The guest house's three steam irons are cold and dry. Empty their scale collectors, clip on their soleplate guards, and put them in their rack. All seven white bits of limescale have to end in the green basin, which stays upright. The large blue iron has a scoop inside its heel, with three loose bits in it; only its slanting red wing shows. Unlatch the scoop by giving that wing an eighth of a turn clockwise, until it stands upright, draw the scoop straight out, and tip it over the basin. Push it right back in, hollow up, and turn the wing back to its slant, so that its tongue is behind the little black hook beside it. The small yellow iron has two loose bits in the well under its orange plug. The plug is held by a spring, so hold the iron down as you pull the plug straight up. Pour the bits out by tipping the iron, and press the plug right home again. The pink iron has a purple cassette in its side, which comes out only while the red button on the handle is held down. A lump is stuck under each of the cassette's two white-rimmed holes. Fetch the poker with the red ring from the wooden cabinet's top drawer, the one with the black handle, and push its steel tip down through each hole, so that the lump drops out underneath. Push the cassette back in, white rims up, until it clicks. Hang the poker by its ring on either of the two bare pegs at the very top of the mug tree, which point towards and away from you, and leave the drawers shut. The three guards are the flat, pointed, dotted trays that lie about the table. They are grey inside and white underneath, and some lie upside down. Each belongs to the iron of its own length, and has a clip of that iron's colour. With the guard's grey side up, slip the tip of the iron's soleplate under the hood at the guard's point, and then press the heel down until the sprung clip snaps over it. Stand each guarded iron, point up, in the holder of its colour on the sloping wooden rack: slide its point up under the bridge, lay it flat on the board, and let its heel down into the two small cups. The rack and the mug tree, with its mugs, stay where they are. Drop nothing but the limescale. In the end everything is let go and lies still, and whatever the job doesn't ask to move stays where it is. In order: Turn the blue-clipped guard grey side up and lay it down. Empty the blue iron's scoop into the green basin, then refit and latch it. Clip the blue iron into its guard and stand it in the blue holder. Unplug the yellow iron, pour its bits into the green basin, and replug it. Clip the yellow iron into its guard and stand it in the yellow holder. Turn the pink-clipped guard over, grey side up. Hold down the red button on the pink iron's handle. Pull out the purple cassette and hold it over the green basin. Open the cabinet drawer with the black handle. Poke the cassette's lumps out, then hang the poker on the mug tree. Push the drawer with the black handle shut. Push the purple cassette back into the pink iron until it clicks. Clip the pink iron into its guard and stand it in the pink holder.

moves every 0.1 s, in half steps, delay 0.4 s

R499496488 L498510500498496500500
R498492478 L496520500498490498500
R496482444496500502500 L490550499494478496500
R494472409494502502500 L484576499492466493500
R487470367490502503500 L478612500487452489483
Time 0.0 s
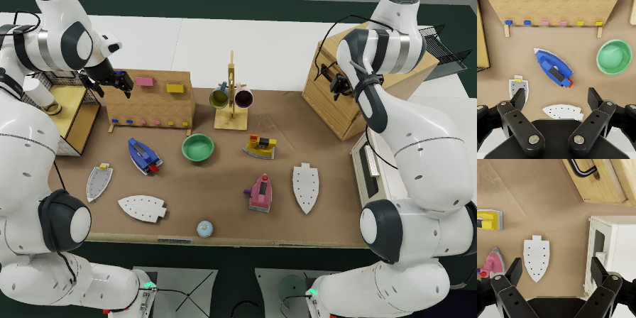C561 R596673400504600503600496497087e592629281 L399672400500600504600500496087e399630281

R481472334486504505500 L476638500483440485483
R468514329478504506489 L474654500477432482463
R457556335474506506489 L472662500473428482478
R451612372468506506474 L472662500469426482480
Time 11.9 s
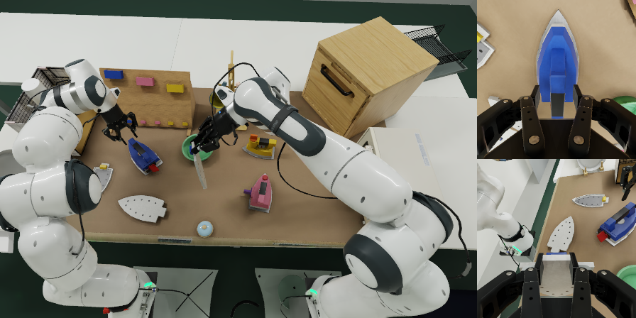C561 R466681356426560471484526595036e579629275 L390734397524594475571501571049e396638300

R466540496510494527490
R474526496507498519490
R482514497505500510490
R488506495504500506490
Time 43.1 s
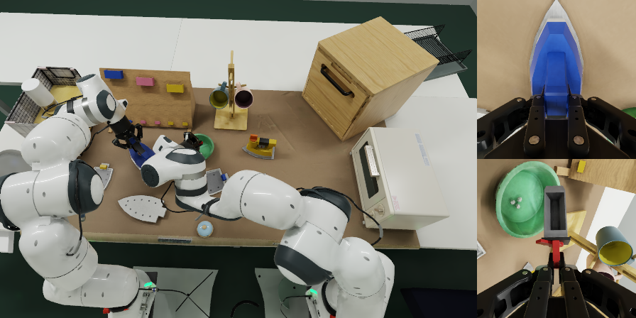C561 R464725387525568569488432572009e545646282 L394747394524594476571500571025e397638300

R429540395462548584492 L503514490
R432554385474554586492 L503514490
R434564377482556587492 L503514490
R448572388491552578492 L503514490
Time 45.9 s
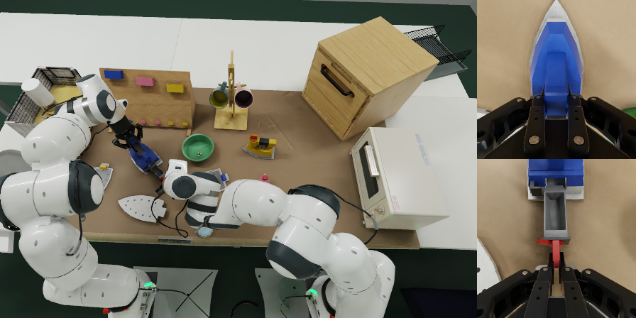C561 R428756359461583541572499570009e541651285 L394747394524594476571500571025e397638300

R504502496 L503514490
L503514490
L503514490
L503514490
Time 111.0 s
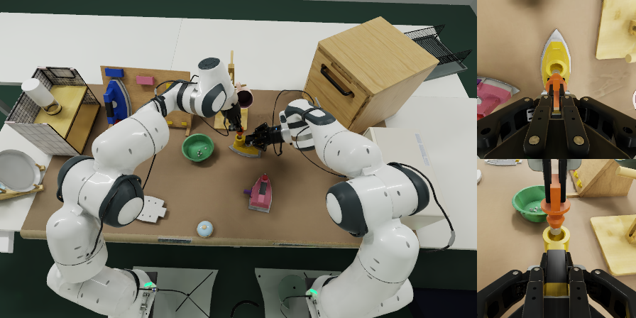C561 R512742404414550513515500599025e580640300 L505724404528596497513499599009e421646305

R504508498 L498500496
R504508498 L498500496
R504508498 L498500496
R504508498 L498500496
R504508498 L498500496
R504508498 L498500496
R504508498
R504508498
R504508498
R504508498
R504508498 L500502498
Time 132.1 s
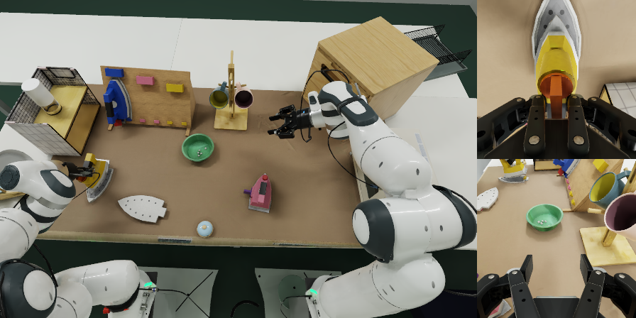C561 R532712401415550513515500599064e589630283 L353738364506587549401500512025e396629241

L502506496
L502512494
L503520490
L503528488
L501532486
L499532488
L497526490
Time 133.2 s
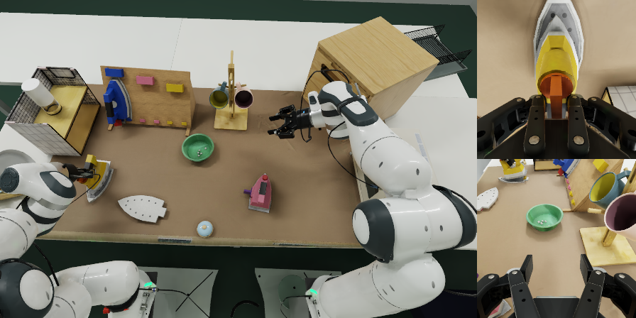C561 R532712401415550513515500599064e589630283 L354740363508587549401502512025e395629241

L492510469
L492508463
L493506459
L495504460
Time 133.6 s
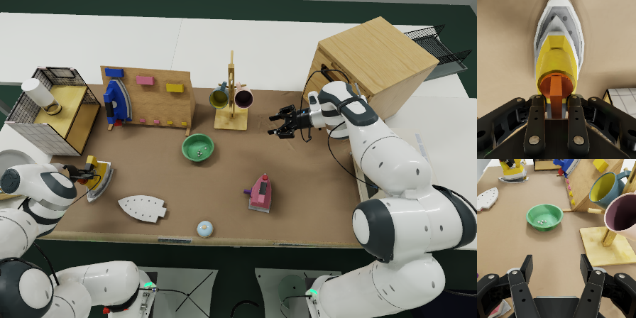C561 R532712401415550513515500599064e589630283 L354741363508587549401502512025e394629241

L497504460
L498506466
L500506472e521504483
L499510480492500505490e522500500
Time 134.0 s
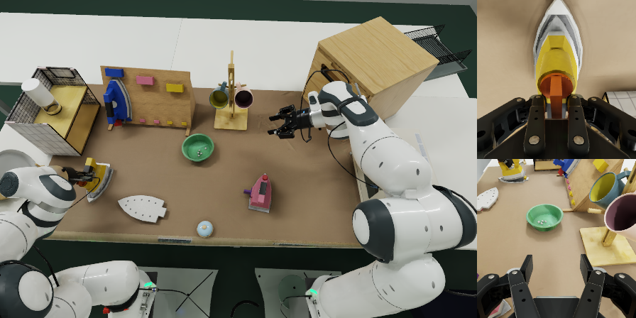C561 R532712401415550513515500599064e589630283 L353742360508587549401502511025e395629240

L501512486488500505490
L503516492482500505490
L500520498476500504490
L494522504472498506490
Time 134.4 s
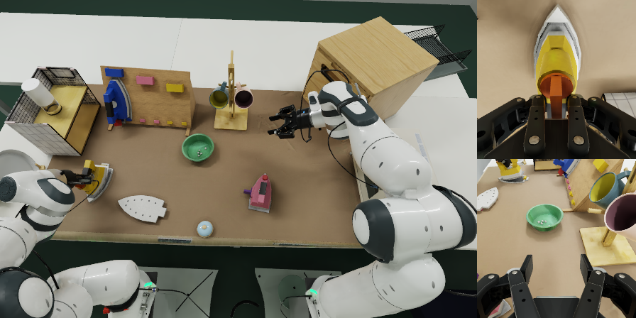C561 R532712401415550513515500599064e589630283 L353742358507586550401502511025e396629237

L489524507470498506490
L487528509472498506490
L485530507474498504490
L486526503480496503490
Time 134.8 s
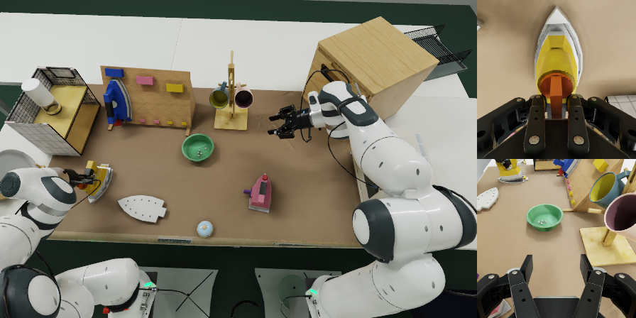C561 R532712401415550513515500599064e589630283 L355742358507589545401501512025e398629239

L486530497484496503490
L489536491486496501490
L491536487488498501490
L491534487488498501490
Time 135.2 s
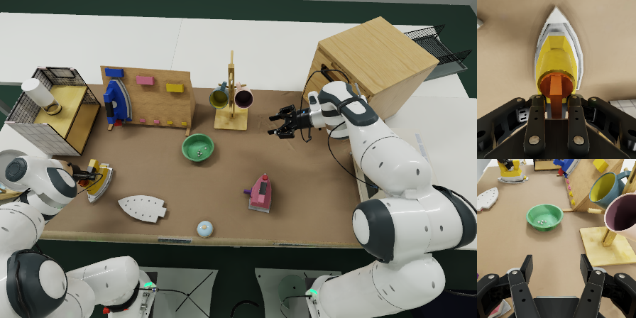C561 R532712401415550513515500599064e589630283 L355743360505593537401500513025e399628245

L493534485488498501490
L493532485490498501490
L493532485490498501490
L493532485490498501490
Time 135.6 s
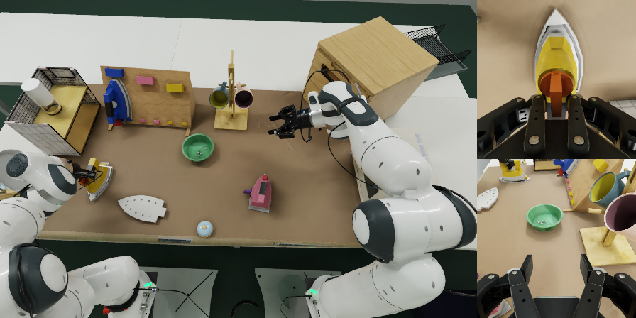C561 R532712401415550513515500599064e589630283 L354744361505593535401501512025e399627247

L493532485490498501490
L493532485490498501490
L495526488490498501490
L495520490492498501490
L497512492494498502490
L498506494496500500490
L498498496498500500490
L498492496502500500490
L498486496506500498490
L498478496510500499490
L499472492516500499490
L501468490522500500490
L503470490524500500490
L505472488524500500490
L508478497520500499490
L510482505514502501490
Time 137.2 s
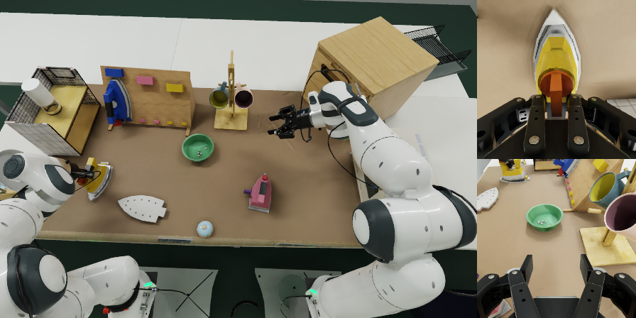C561 R532712401415550513515500599064e589630283 L353742361505592538401501511025e399628246

L511486511510502501490
L509490511508502501490
L507490513508500503490
L503492516506500502490
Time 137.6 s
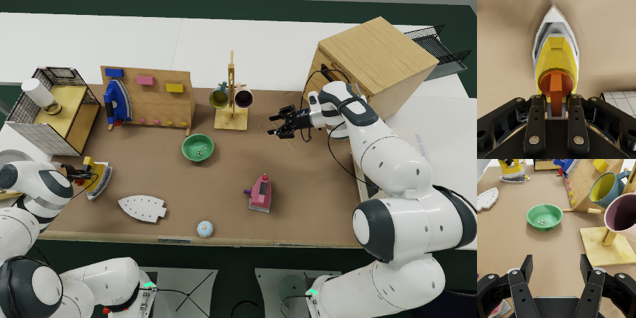C561 R532712401415550513515500599064e589630283 L352740361506589545401501511025e398628242

L501492512506500502490
L499494510
L497496508
L498496506
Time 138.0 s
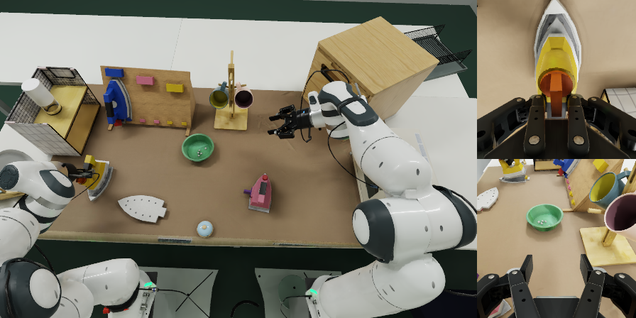C561 R532712401415550513515500599064e589630283 L354739362507588547401502511025e398629241

L498496506
L498496506
L498498504
hold
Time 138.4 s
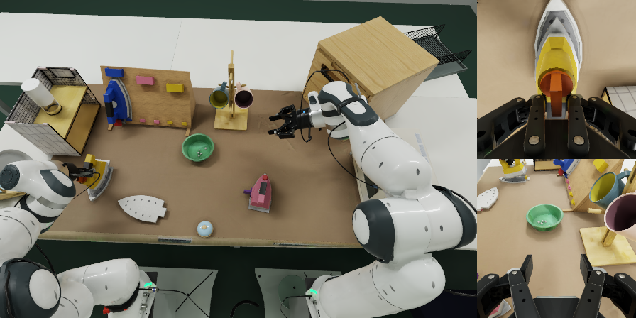C561 R532712401415550513515500599064e589630283 L354739363506588547401501511025e398629241

hold
hold
hold
hold
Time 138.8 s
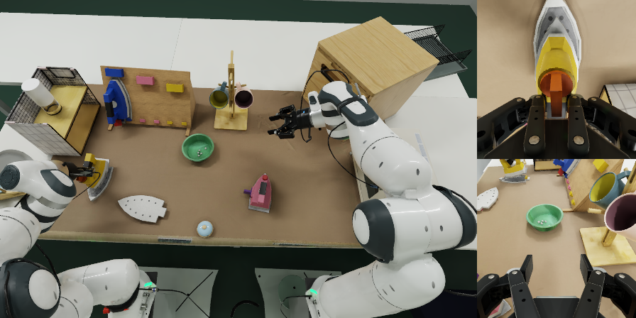C561 R532712401415550513515500599064e589630283 L354738364506587549401501511025e397629241

L502490500
L500480500
L502486506500494500490
L501490512500488500490
L501496510498488500490
L502504506498490500490
L498508502498492500490
L496506500498494500490
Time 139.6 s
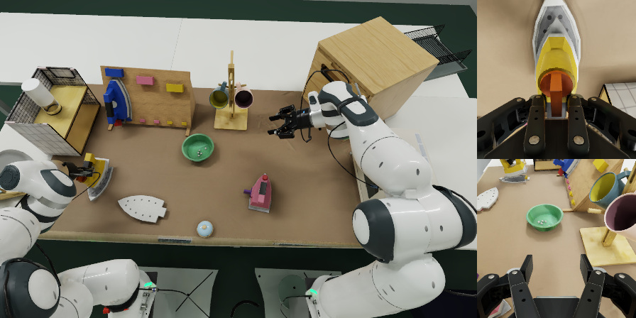C561 R532712401415550513515500599064e589630283 L354738364506587549401500511025e397629241

L498504498498494500490
hold
hold
hold
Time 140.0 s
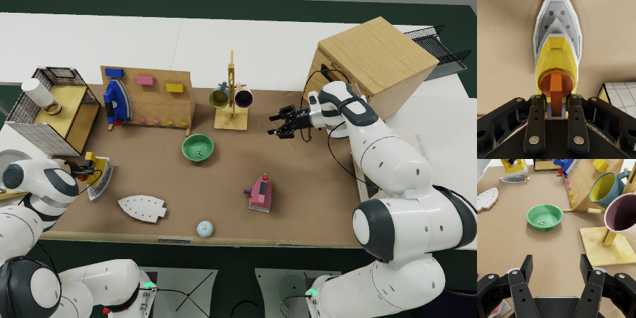C561 R532712401415550513515500599064e589630283 L354738365504587549400500508025e397628242

L498504496
L496510494
L497518492
L497524492
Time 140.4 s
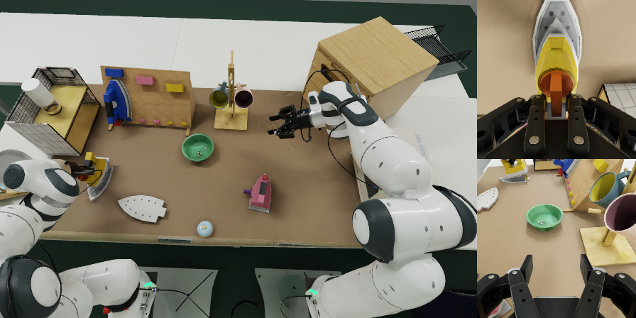C561 R532712401415550513515500599064e589630283 L354738365504587549400500507025e397628243

L499524492
L498520494
L500512498
L502510498
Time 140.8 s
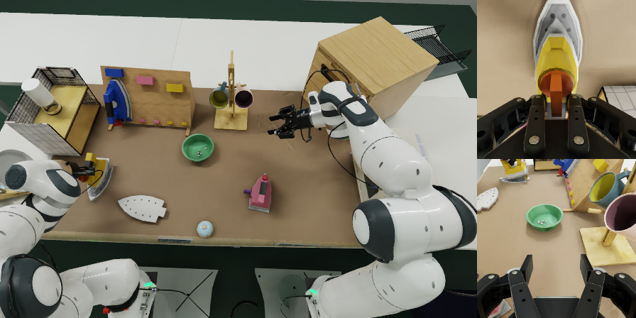C561 R532712401415550513515500599064e589630283 L354739365503587549400500506025e398628243

L501510490
L501510484
L500510476
L500510468
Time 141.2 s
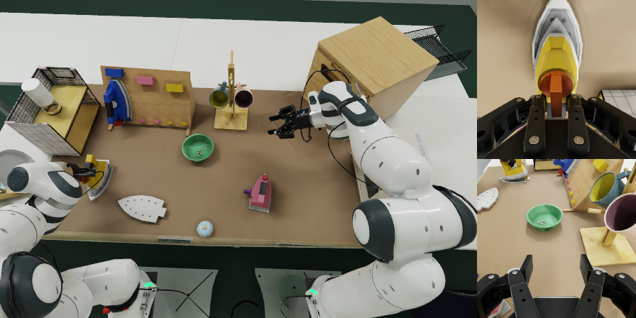C561 R532712401415550513515500599064e589630283 L354741364502587549400500504025e397628244

L501510460
L501510454
L501510454
L503510456
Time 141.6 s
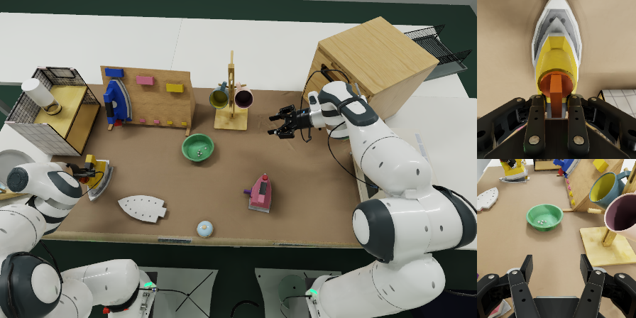C561 R532712401415550513515500599064e589630283 L353741364502587549400500504025e397628244

L504510464
L504510470
L505512478492504499490
L505514482488504499490
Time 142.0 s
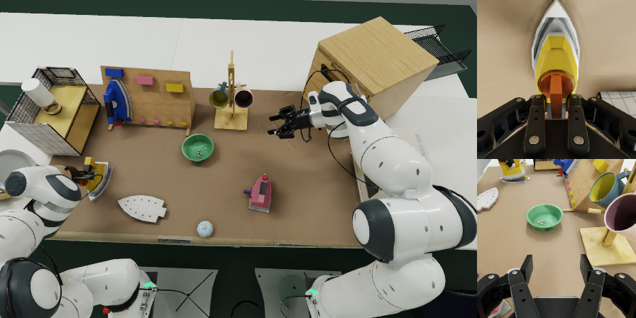C561 R532712401415550513515500599064e589630283 L353741361502587550400500504025e398628241

L505518486482504499490
L503520490478504498490
L502522496474502498490e521492548
L498522502472500500490e518490557
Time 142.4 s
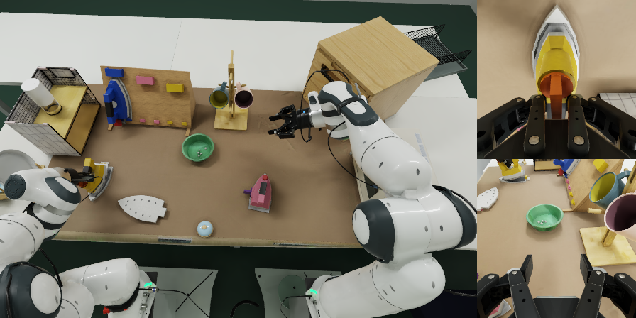C561 R532712401415550513515500599064e589630283 L353741360502586550400500504025e398629240

L498522506472500500490
L495522508472500498490
L494522506476500498490
L494524504480500499490
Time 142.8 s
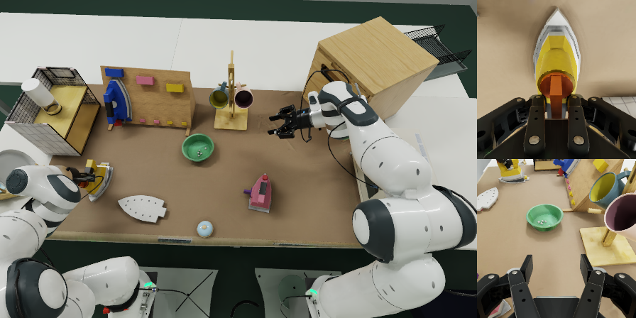C561 R532712401415550513515500599064e589630283 L354743359502590544400499505025e400628242

L494522500486500499490
L494524498488500497490
L496526494488500497490
L497524492490500497490
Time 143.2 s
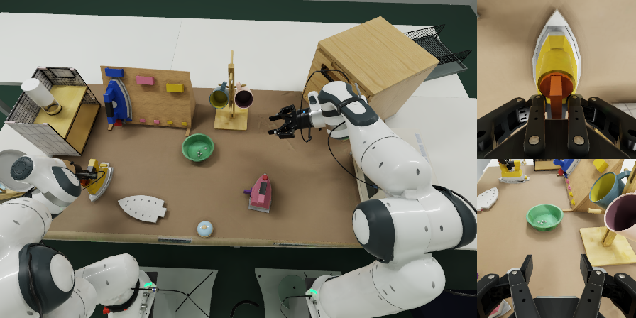C561 R532712401415550513515500599064e589630283 L354745361501593536400499506025e402627248

L497522490490500499490
L497520490490500499490
L497520490490500499490
L497520490490500499490
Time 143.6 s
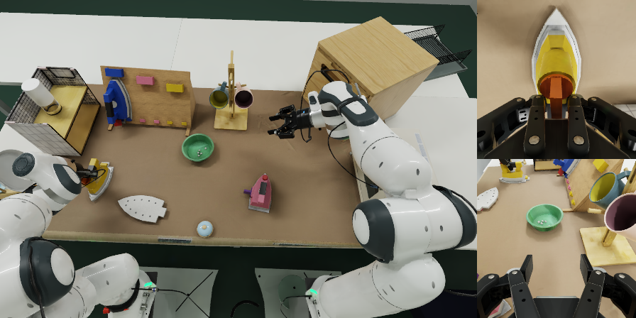C561 R532712401415550513515500599064e589630283 L354746362501594535400499506025e401627250

L497520490490500499490
L497520490490500497490
L497520488490500497490
L499508490492500499490
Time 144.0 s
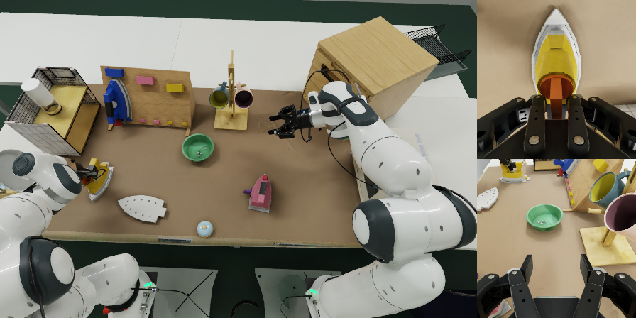C561 R532712401415550513515500599064e589630283 L354746362501594534400499506025e401627251

L499494492494500500490
L500464494496502500490
L502434498498502500490
L517418511500518506490
L531410522501534514490
L550420533498558522490
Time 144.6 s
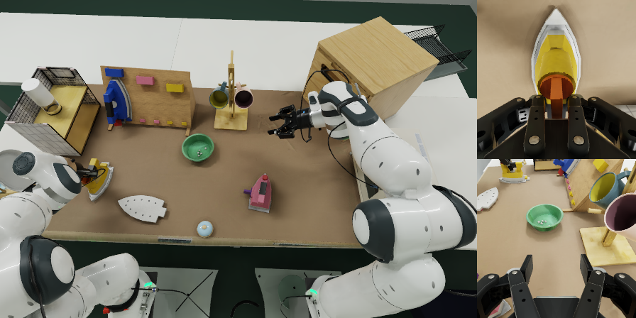C561 R532712401415550513515500599064e589630283 L354746362501594534400500506025e401627251

L565436541494576526490
L575448545492586528490
L575454549492592528490
L573458553492594528490
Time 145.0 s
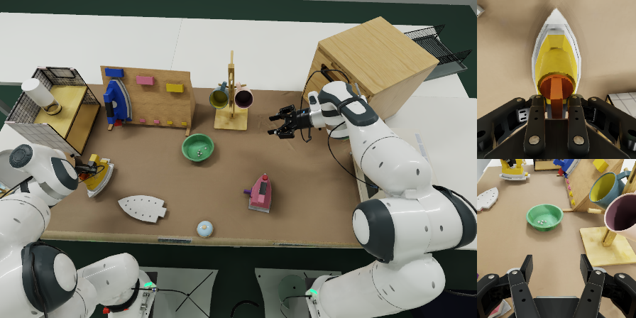C561 R532712401415550513515500599064e589630283 L356740364502594533401498512025e403627248

L568462557492594528490
L568464559492594528490
L568464561492594528490
L568464561492596526490
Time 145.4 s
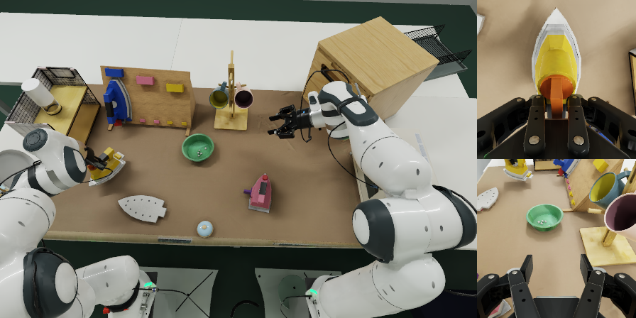C561 R532712401415550513515500599064e589630283 L368733371502595530418485554025e403628247

L566462563492596526490
L564462563492596526490
L564462563492596526490
L566462563492596524490
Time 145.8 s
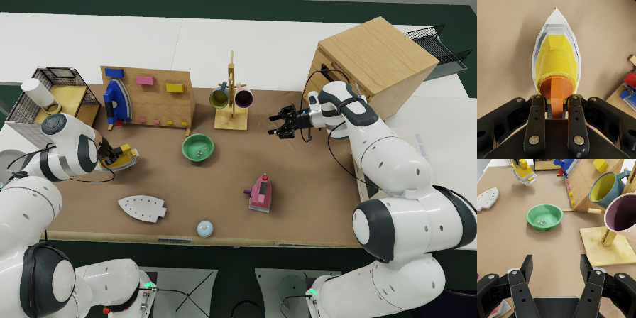C561 R532712401415550513515500599064e589630283 L381730378502597526454478586025e401627252

L566462565492596524490
L566460565493596522490
L564460565493596522490
L564460565495598522490
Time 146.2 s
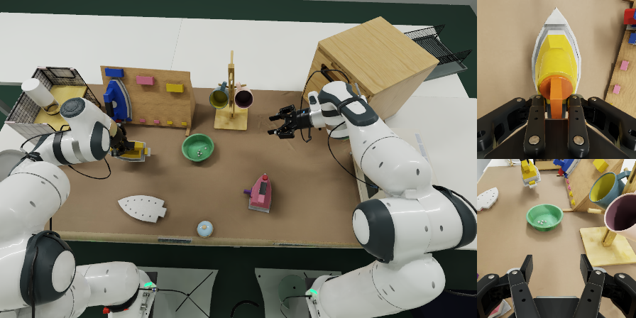C561 R532712401415550513515500599064e589630283 L392727386502597522503478597025e400627258

L564460565495598522490
L566460565495596520490
L566460565495596520490
L566458567497596520490
